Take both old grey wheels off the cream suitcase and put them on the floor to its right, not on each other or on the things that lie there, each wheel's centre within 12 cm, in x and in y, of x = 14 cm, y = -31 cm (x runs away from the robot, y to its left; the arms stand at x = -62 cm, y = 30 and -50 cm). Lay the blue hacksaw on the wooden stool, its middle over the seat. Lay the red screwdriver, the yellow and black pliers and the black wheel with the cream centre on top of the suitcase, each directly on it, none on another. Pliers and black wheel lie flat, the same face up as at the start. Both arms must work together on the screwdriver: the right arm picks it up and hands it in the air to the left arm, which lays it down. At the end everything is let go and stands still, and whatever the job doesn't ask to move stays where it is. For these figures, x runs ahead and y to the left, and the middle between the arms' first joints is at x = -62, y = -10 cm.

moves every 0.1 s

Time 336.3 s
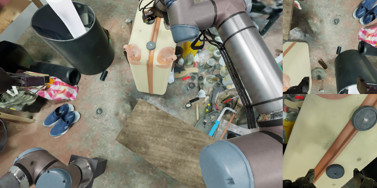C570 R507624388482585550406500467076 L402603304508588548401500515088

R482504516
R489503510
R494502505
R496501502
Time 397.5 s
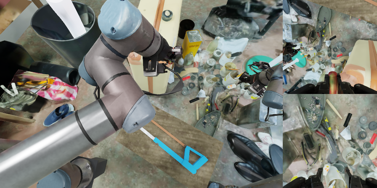C570 R639703332500598520431485571044 L521616326545586526411541519015

R558604505496531470500 L450493607504501519490
R551606503497528472500 L454498610504501519490
R544609500497526474500 L456501612504501519490
R534604499498521479500 L457502613504502519490
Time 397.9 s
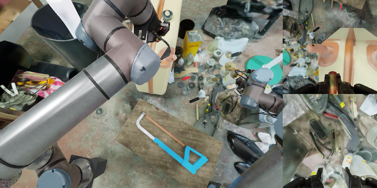C570 R654731334531594513452504588044 L508615355529591529405523521015

R526599499498516483500 L458503613504502519490
R516586498499511489500 L460507609504502518490
R510575498499507493500 L462512604504501516490
R505557499500504496500 L467526592503501514490
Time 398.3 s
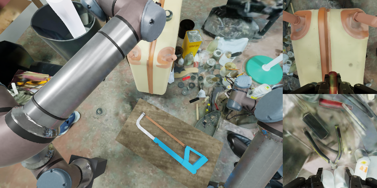C570 R659753334543590508463510592044 L499616381516594532403508523015

R502543499500502498500 L472538581502501511490
R501528499 L479546563502500508490
R500517500 L485550549501500505490
R500509500 L490545534
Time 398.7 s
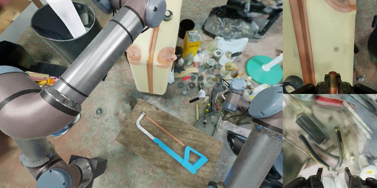C570 R659761334544590507464510593044 L494624397509594533403501524015

R500504500 L494539524
L496530516
L497525511
L497518507
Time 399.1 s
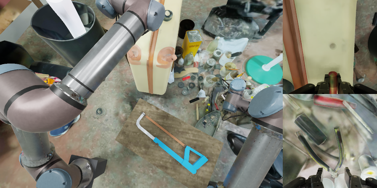C570 R659762334544590507464510593044 L492633402508594533403500523015

L498512504
L498508502
L499505501
L499504501
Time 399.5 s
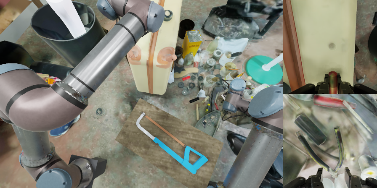C570 R659762334544590507464510593044 L492635403508594533403500523015

L499503501
hold
hold
hold
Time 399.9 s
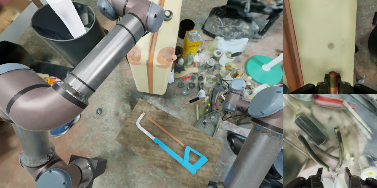C570 R659762334544590507464510593044 L492636403508594533403500523015

hold
hold
R499507500 L500499499500500500535
R499513500499501501500 L500499499500500500535
R498525500499502502500 L500499499500500500535
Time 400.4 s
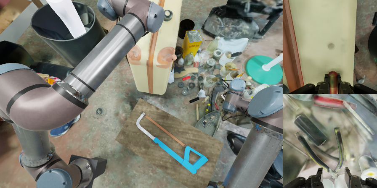C570 R659763334544590507464510593044 L492636403508594533403500523018

R498536500499502503500 L500499499500500500535
R498540500499502503500 L500491497500500500530
R498541500499501503500 L499484495500500500515
R500536500 L494469489
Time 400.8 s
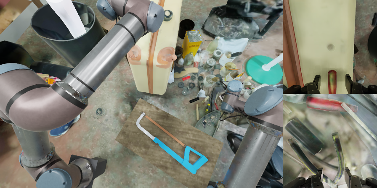C570 R658772334542591505465511593044 L491635403507594533403500523050

R501530500 L491455484
R501523500 L478446476
R501519500 L466440471
R501513500 L447443466
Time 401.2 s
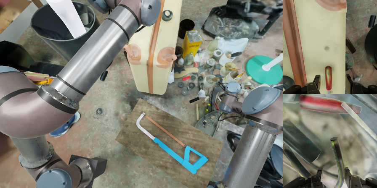C570 R658778334541591505465511593044 L487623398508594533403500523050

R501509500 L429450463
R501505500 L418456462
R501503500 L412461462
L415467464
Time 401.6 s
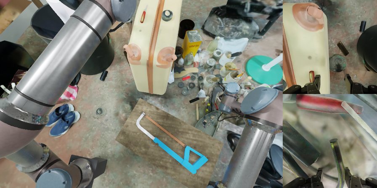C570 R659780334541591505465510593044 L469612389508594533403500523050

L419471467
L431476472
L441479476
L455484482
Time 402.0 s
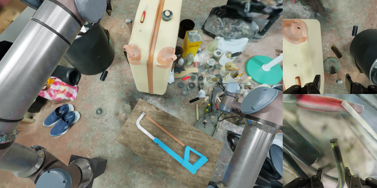C570 R659780334541591505465510593044 L451606381508594533403500523050

L467488486
L479493491
L487496495
L493498497
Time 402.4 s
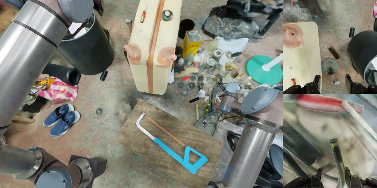C570 R659780334541591505465510593044 L446604379508594533403500523050

L496499499
L498499500
hold
hold
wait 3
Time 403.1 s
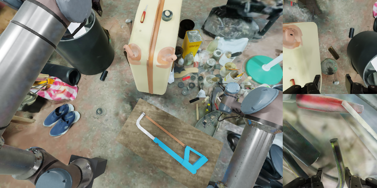C570 R659780334541591505465510593044 L444603378508594533403500523050

R500500500500500500460
R501500500500500500460
R501500501500500500460
R502500501
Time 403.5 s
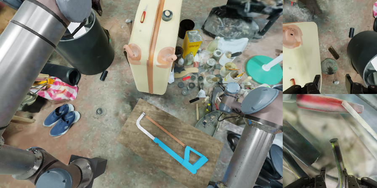C570 R659780334541591505465510593033 L445603378508594533403500523050

R502500501500500499467
R502500501500501499483
R501491499500500500487
R500484498500500500487
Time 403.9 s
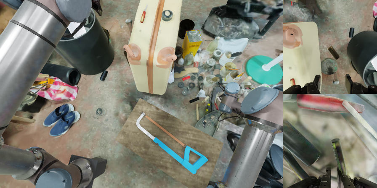C570 R659779334541591505465511593013 L445603379508594533403500523050

R497468497500500500487
R494455495
R493444495
R491437495
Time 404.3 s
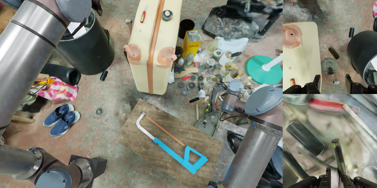C570 R658770333541591505465511593013 L445603379508594533403500523050

R491439495
R492443496
R494455496
R495466497
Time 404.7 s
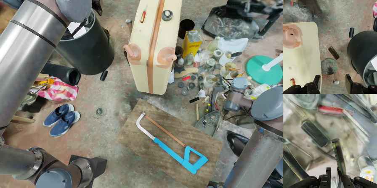C570 R656756332541591505465511593013 L445603379508594533403500523050

R497478498
R498487499
R499493500
R499496500
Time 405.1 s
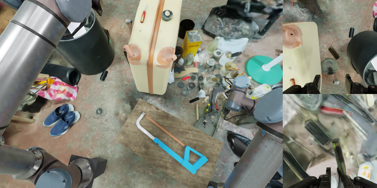C570 R656752332541591505465511593013 L445603379508594533403500523050

hold
hold
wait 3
R497494501
R494486501
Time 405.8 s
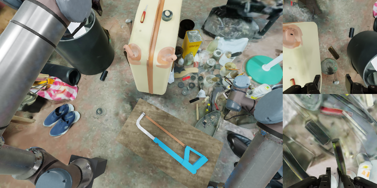C570 R655751332541591505465511593013 L445603379508594533403500523050

R486468503
R480452505500499500490
R471432508500497500490
R464417510500495500490
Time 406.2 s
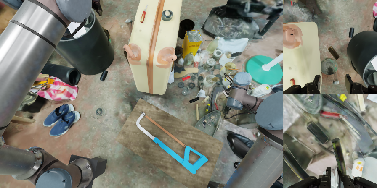C570 R651741333541591505465511593013 L445603379508594533403500523050

R459406514500492500490
R455399516500490500490
R452396518500488500490
R449395518500486500490
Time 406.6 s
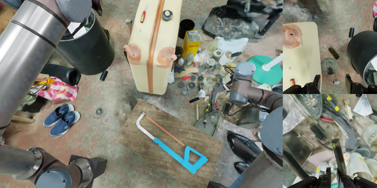C570 R641717337541591508458511590013 L445603379508594533403500523050

R445396518500486500490
R443395518501485500490
R440397517501485500490
R438397516501485500490
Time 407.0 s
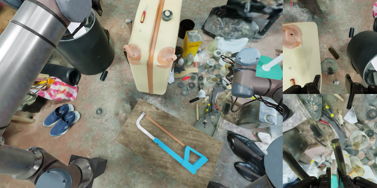C570 R627693341539591513447511584013 L445603379508594533403500523050

R435399515500485500490
R434399515500485500490
R432400514500485500490
R431400513500485500490
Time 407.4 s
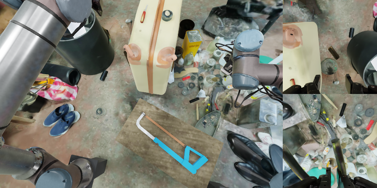C570 R611669344537591518437511577013 L445603379508594533403500523050

R430401513500485500490
R430401512500485500490
R427404513500485500490
R425406514500485500490
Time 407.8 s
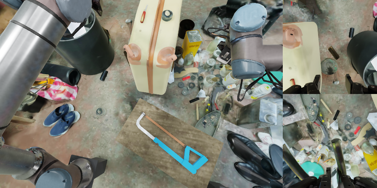C570 R594645347535591522428511568013 L445603379508594533403500523050

R418413516500484500490
R413419518500484500490
R405432521500483500490
R399444523500482500490
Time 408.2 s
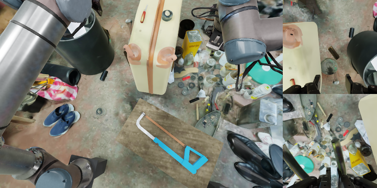C570 R574625352532591527419511558013 L445603379508594533403500523050

R393460526500482500490
R389473527500482500490
R386488529500482500490
R385499530500482500490
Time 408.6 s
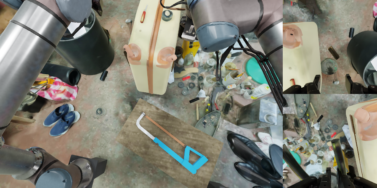C570 R551618357528591531412511547013 L445603379508594533403500523050

R385507531500483501490
R386512531500483501490
R396521530500485500490
R406529529500487500490
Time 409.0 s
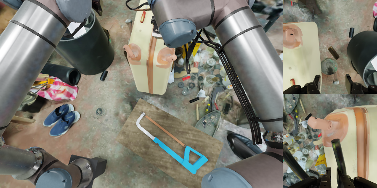C570 R520620365522591535406510533013 L445603379508594533403500523050

R426536526500490500490
R442541523500493500490
R460538518500496500490
R473535515
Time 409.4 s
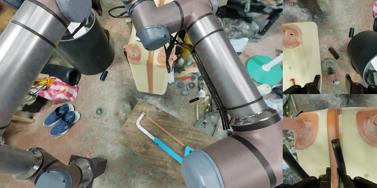C570 R505629371520591537404511526013 L445603379508594533403500523050

R483528511
R489523509
R494515506
R496510504
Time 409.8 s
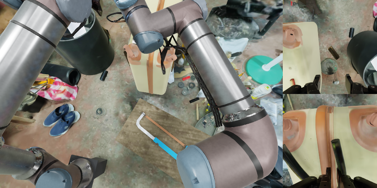C570 R502634373520591537404511526013 L445603379508594533403500523050

R498505503
R499503502
R499502502
hold
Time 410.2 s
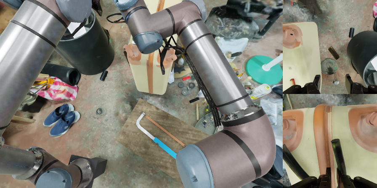C570 R501635373520591537404511526013 L445603379508594533403500523050

hold
hold
hold
hold
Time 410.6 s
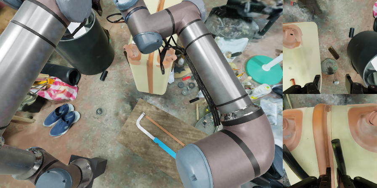C570 R501635373520591537404511526013 L445603379508594533403500523050

R501499499500500500527
R501499499500500500527
R501499499500500500527
R501500499500500500527
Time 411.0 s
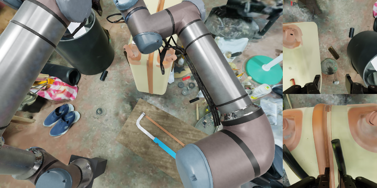C570 R501636373520591537404511526027 L445603379508594533403500523050

R499492496500500500522
R497485494500500500505
R497472487
R497460481
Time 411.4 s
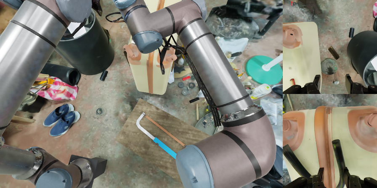C570 R501633372520591537404511526040 L445603379508594533403500523050

R509457474
R521459468
R542465461
R560472455
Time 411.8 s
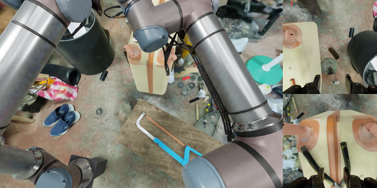C570 R505623365520591537404511526040 L445603379508594533403500523050

R576476449
R586478444
R592480441
R595480440
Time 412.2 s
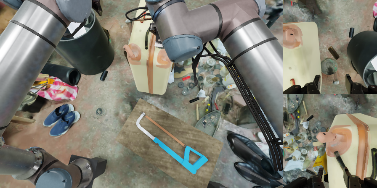C570 R525616352520591537404511526040 L445603379508594533403500523050

R595481440
R594481440
R587483445
R580484449
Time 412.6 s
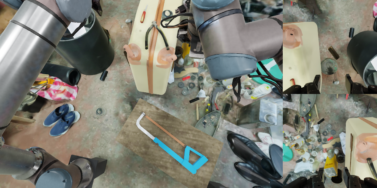C570 R545612340520591537404511526040 L445603379508594533403500523050

R568486457
R558488463
R544491472
R533494479
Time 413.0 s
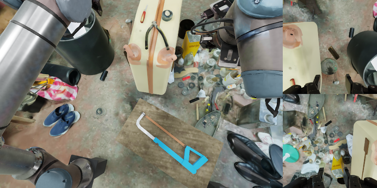C570 R563608329520591537404511526040 L445603379508594533403500523050

R521496487
R512498493
R507499497
R503500499
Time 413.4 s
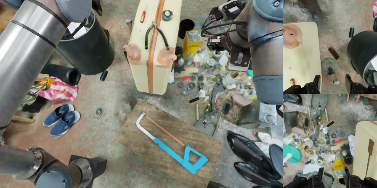C570 R567608327520591537404511526040 L445603379508594533403500523050

hold
hold
hold
hold
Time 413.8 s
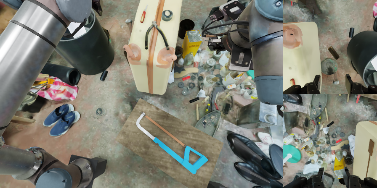C570 R567608327520591537404510526040 L445603379508594533403500523050

hold
hold
hold
hold
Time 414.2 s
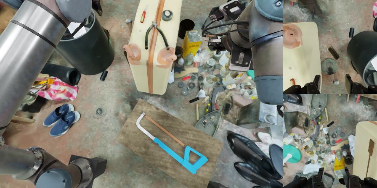C570 R567608327520591537404510526040 L445603379508594533403500523050

hold
hold
hold
hold
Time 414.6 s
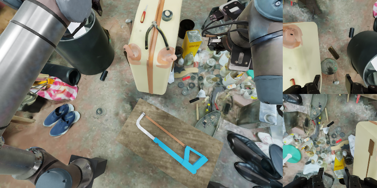C570 R567608327520591537404510526040 L445603379508594533403500523050

done
